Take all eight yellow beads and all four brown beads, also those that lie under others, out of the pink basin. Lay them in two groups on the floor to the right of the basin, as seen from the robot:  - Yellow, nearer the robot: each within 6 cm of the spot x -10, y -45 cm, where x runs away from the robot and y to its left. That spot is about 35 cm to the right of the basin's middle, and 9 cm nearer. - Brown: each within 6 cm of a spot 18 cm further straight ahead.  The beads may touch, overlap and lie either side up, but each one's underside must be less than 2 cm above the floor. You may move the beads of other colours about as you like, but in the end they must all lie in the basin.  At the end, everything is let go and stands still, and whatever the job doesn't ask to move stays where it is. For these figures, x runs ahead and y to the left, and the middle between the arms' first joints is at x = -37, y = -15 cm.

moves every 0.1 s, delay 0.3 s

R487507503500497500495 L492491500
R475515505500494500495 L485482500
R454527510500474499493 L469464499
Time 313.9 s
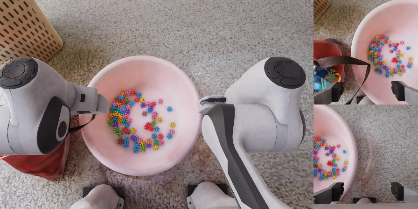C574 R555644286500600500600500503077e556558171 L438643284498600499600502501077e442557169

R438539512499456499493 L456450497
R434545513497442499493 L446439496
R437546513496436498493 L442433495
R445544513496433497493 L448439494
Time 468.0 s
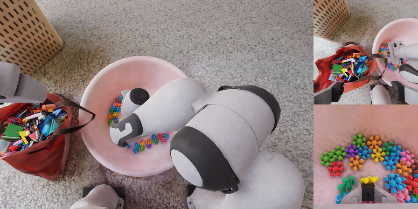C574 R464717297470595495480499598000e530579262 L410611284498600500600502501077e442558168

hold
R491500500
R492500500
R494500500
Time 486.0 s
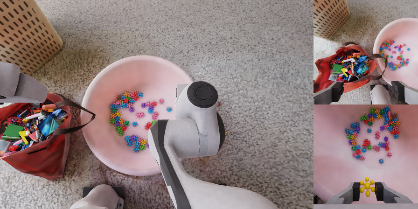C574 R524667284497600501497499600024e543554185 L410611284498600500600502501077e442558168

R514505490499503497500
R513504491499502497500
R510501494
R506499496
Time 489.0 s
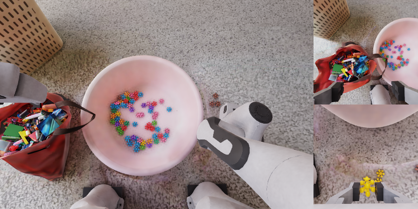C574 R564696272491599489521513597024e552552212 L410611284498600500600502501077e442558168

R501526506
R500517508
R499512509
R499509508501500499514
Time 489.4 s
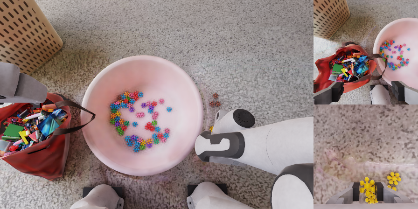C574 R565711268496599485522515596024e562557234 L410611284498600500600502501077e442558168

R499507508501500499508
R500495509501500499505
R500485510
R499462513502500498505
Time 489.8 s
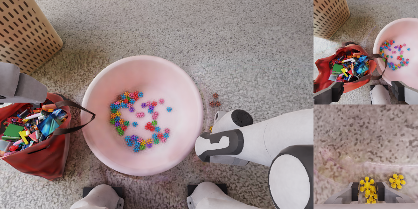C574 R565713269496599485523516596031e563558238 L410611284498600500600502501077e442558168

R499439515502501496500
R497415518503501493500
R495398518505500490500
R485393517507500490500
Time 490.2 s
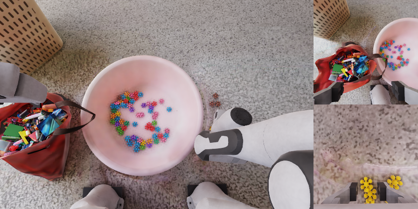C574 R563711270496599484523517596031e561557233 L410611284498600500600502501077e442558168

R473394516509502491500
R453407516510502497500
R438420517511503503500
R422446518509503510500
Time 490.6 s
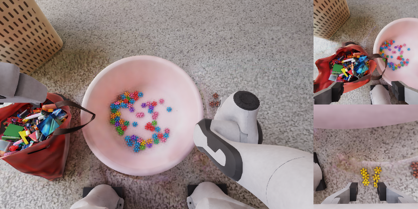C574 R562685276504599484524514596031e550552203 L410611284498600500600502501077e442558168

R411467518507503514500
R405492518504503515500
R403508519502503515500e514486543
R404522522501503512500e507482566
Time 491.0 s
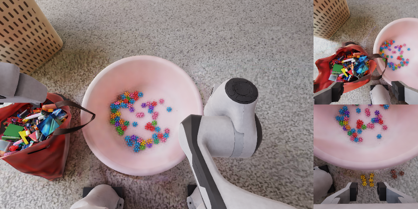C574 R540661281499600496527504596031e546556179 L410611284498600500600502501077e442558168

R404532525500503510500
R404542527499503508500
R404547529499503507500
R405552530498503506500
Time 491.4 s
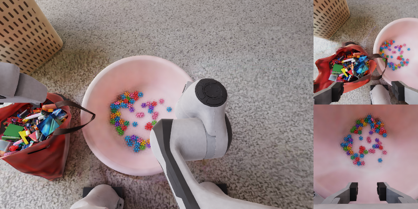C574 R517662284489599501528503596031e548554183 L410611284498600500600502501077e442558168

R406555530498503505500
R409559531499502503500
R410562531499502502500
R419559528
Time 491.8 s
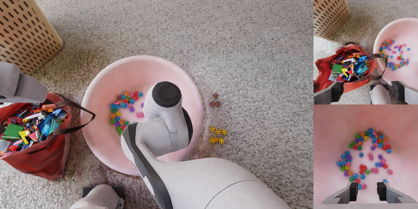C574 R491673288486599503530502595031e544552207 L410611284498600500600502501077e442558168

R429556526499501502500
R446544524
R459532521501500500500
R474518516
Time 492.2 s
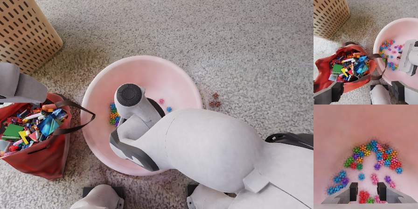C574 R466691294486599502531502595031e536560237 L410611284498600500600502501077e442558168

R484508513
R491502509
R494500508
R495500506
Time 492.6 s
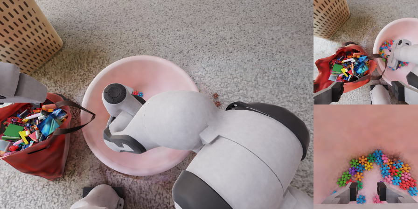C574 R457699297486599502531503595031e529568248 L410611284498600500600502501077e442558168

R495501506
R495501505
R496502503
R497503502
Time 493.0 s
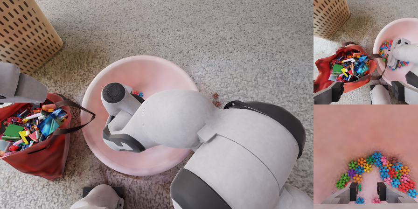C574 R456699298486599502531502595031e529568248 L410611284498600500600502501077e442558168

R498503501
R499502501
hold
hold
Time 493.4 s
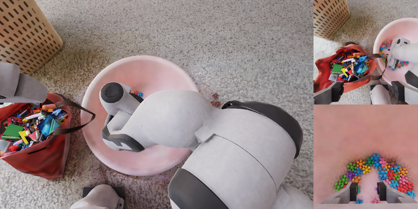C574 R455699299486599503531501595031e528569248 L410611284498600500600502501077e442558168

hold
hold
R500509500
R499519500
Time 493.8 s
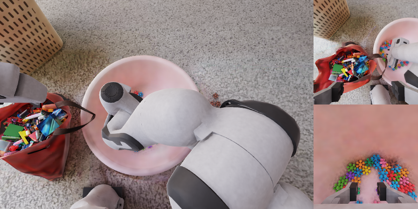C574 R455699299486599503531501595031e527570249 L410611284498600500600502501077e442558168

R497531501
R495539501
R494538502
R493533503
R494524503
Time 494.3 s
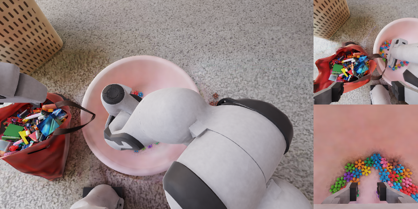C574 R455704299486599504531501595031e526572251 L410611284498600500600502501077e442558168

R494517503
R495511503
R496508503
R497505502
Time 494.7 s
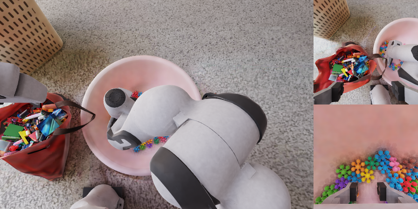C574 R454714299486599503531502595031e521578255 L410611284498600500600502501077e442558168

R498506501
R499506501
R499506501
R499506501
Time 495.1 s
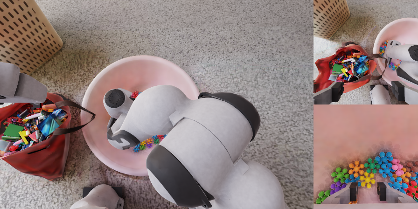C574 R453716300486599503531501595031e520580256 L410611284498600500600502501077e442558168

R499506501
R499506501
R499506501
R499506500
R499506500
R499506500
R499506500
R499506500
R499506500
R499506500
R499505500500501500506
R499505499500501500506
R498505497500501500516
R498505496500500500513
R497505494500500500524
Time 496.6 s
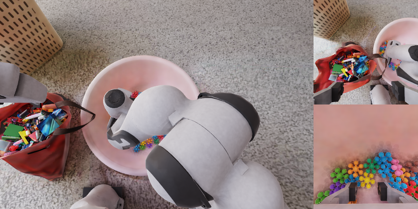C574 R453716300486599504531501595035e520580256 L410611284498600500600502501077e442558168

R497505491499500500516
R497505491499500500523
R498506489498499500512
R500496489498499499509
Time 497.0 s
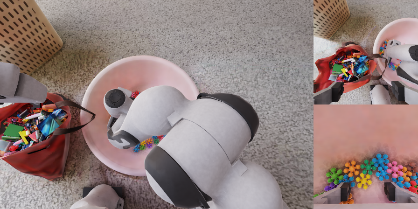C574 R453715301485599505532499595060e519580256 L410611284498600500600502501077e442558168

R501486488
R504475490
R507464491
R510460493498500499495
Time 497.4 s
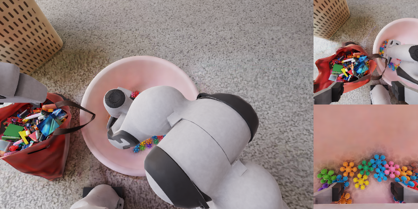C574 R453715301485599506532499595077e519580256 L410611284498600500600502501077e442558168

R513459495499500499495
R515467494498500499493
R515476491498500499493
R513483490498500499493
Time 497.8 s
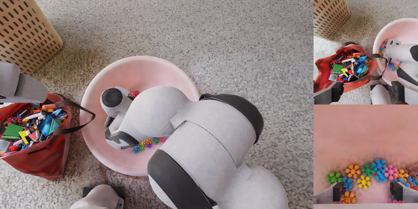C574 R451711301485599506531499595071e521578254 L410611284498600500600502501077e442558168

R512487490498500499493
R511488490498500499493
R511487491498500499493
R510487493
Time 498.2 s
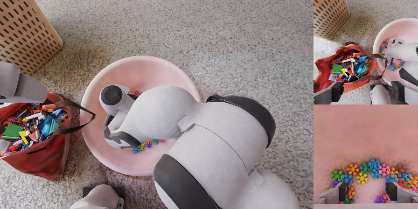C574 R452707302485599506532499595056e523574252 L410611284498600500600502501077e442558168

R508488496499499500493
R505491498
R502496499
hold
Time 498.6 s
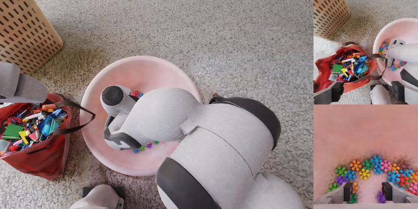C574 R454705300486599504532500595047e524573251 L410611284498600500600502501077e442558168

R498504501
R497504501
R497504502
R497504502
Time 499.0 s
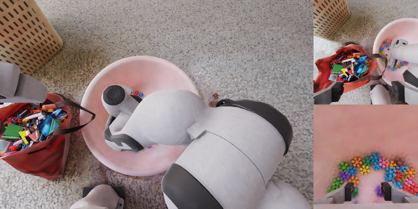C574 R456703299486599504532500595044e526571250 L410611284498600500600502501077e442558168

R497504502
R497504502
R497504502
R497503502
R496502503
R496501503
R497500503
R498500501
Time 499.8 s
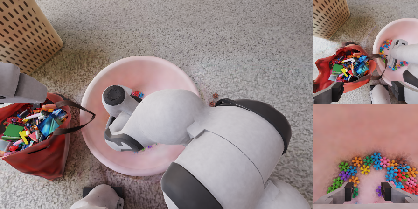C574 R456703299486599504532501595044e526571250 L410611284498600500600502501077e442558168

hold
hold
hold
R495503499503493508495
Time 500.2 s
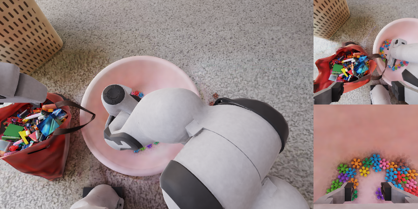C574 R455704300485599504532501595044e525572251 L410611284498600500600502501077e442558168

R491506499505487516495
R489513498506483523493
R491519497505482526493
R495523498503487519493
R497525499501493512493
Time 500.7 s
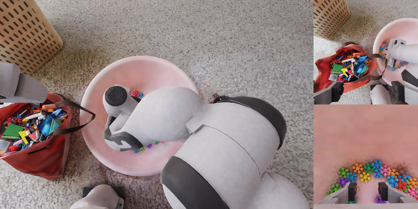C574 R451704300476597506524500597036e527574253 L410611284498600500600502501077e442558168

R496522498500496505493
R494516497500497502493
R494510499501498501495
R495507500502498501493
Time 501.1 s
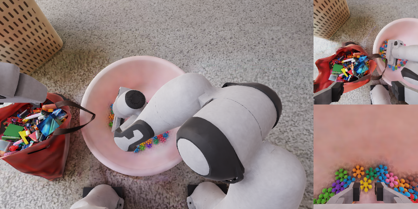C574 R451711300458591505512501599017e533582265 L410611284498600500600502501077e442558168

R497506500502498500496
R498506500502498500495
R498504500
R499503500
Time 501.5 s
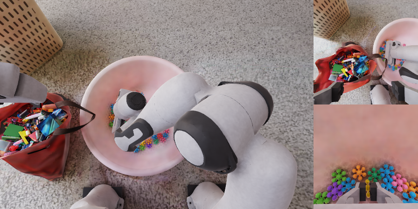C574 R450714299457590504512502599004e532586268 L410611284498600500600502501077e442558168

R499503500
R499503500
R499503500
R500503499
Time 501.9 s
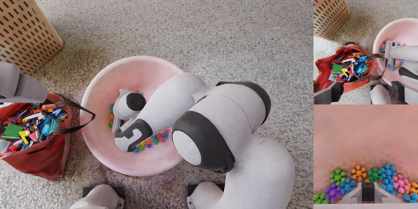C574 R449715299457590504511501599000e531586268 L410611284498600500600502501077e442558168

R500503499
R500503499
R500503499
R500502499
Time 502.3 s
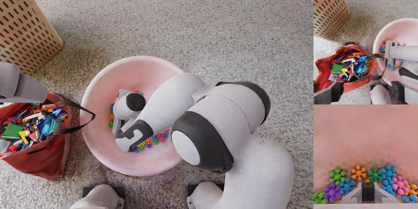C574 R449715300457590505509499600000e531586268 L410611284498600500600502501077e442558168

R500502499
R500502499
R500502499
R501503500
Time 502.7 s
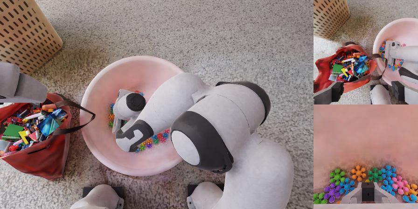C574 R449715300457590505510499599000e531586268 L410611284498600500600502501077e442558168

R503505502
R506505505
R509504508
R512504510
R514505511
R513505509
R511504507
R510498504
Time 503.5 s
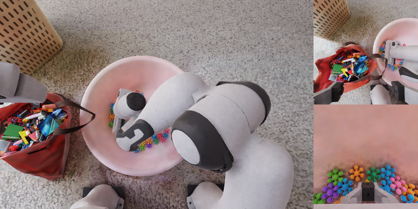C574 R450715301456590506510499599000e532587268 L410611284498600500600502501077e442558168

R509491502
R514475500499503503500
R520458498499506507500
R529454494501510511537
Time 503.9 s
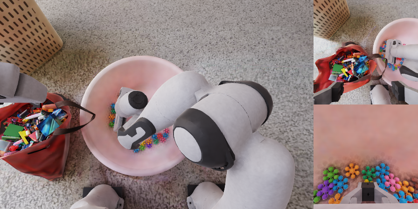C574 R451715303456590506511499599000e533587269 L410611284498600500600502501077e442558168

R539455490502512512537
R542465487503510508527
R537474485502506504505
R526479486502503500500
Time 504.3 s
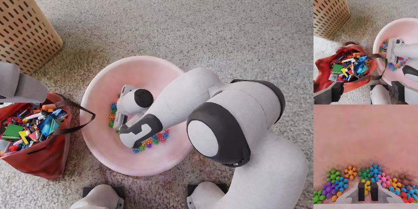C574 R453709304449586509518501598020e540586270 L410611284498600500600502501077e442558168

R516481489
R511482492
R510483493
R510483494
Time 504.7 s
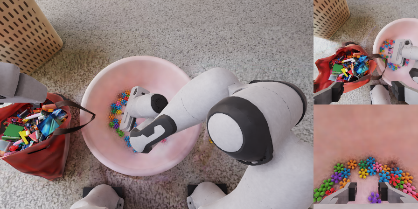C574 R461706303444582513525502597035e548584270 L410611284498600500600502501077e442558168

R510484494
R510484495
R509486498
R507490501
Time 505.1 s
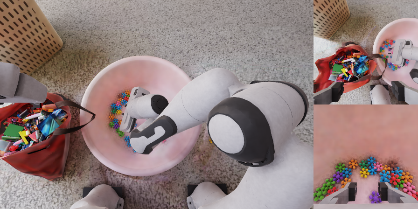C574 R461705302444582513525502597035e548583269 L410611284498600500600502501077e442558168

R504494503
R501498503
R498501502
R497503501
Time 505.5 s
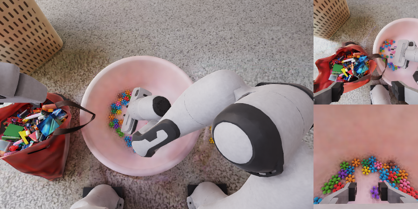C574 R463701300445582514525500597035e549579266 L410611284498600500600502501077e442558168

R497503501
R497503501
R497503502
R497503502
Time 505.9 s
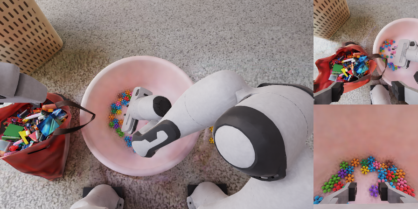C574 R464700300446583515526499597035e549578265 L410611284498600500600502501077e442558168

R497502502
R497502502
R497502502
R486505503500505501495
R475509504500511501495
R464517505500516501493
R457523506501520501493
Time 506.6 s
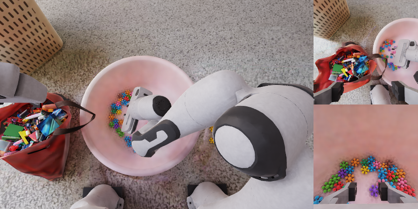C574 R464701301446583515527500596033e546578265 L410611284498600500600502501077e442558168

R465526507501515502493
R475527508502510502493
R489525510501505502495
R499523512501504502494
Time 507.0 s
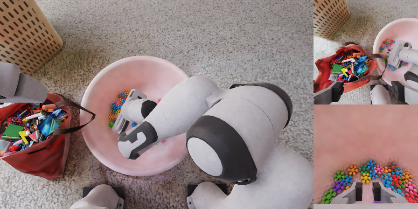C574 R455705301450584521540501592016e536580264 L410611284498600500600502501077e442558168

R502518511502503502496
R501513509502502502495
R500509506503501501500
R499506505503500501500
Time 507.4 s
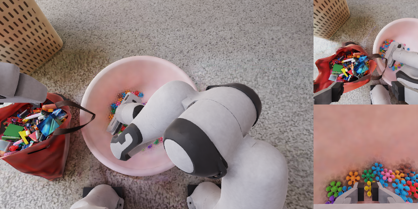C574 R450712301450584523544502590005e527586266 L410611284498600500600502501077e442558168

R499502505503500501500
R499501504503500501500
R500501504503500501500
R500502504503500501500
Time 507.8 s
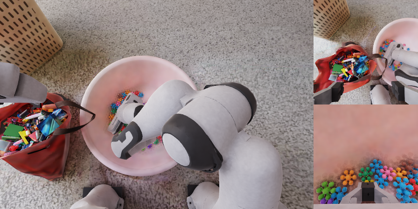C574 R451715302450584523546502589000e527589268 L410611284498600500600502501077e442558168

R500502504503500501500
R499502503
R499501502
hold
hold
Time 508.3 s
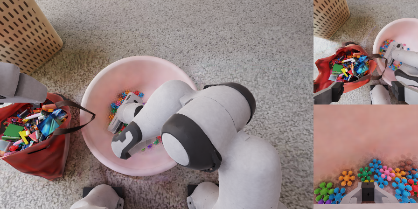C574 R451715303450583525546501589000e526590268 L410611284498600500600502501077e442558168

hold
hold
R502500499
R504500498
